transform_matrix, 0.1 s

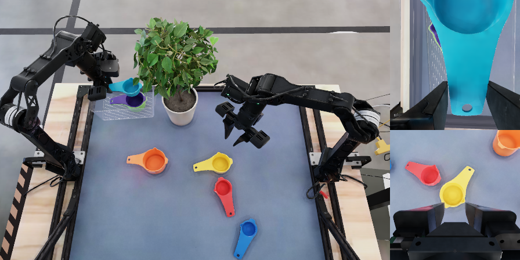R 70 -110 172, -35 35 -87, 72 70 -1, 32. L 280 317 156, 2 -25 -97, -100 -7 0, 32. Camera -287 13 1027, 42 -1 -91, 0 -100 1
right matrix: -0.605 0.716 -0.349 0.070 0.627 0.698 0.345 -0.110 0.491 -0.010 -0.871 0.172; gripper: 0.032
left matrix: 0.071 -0.997 0.018 0.280 -0.964 -0.073 -0.255 0.317 0.255 0.001 -0.967 0.156; gripper: 0.032

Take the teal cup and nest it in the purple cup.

left matrix: 0.073 -0.997 0.024 0.288 -0.965 -0.076 -0.249 0.321 0.250 -0.005 -0.968 0.155; gripper: 0.000
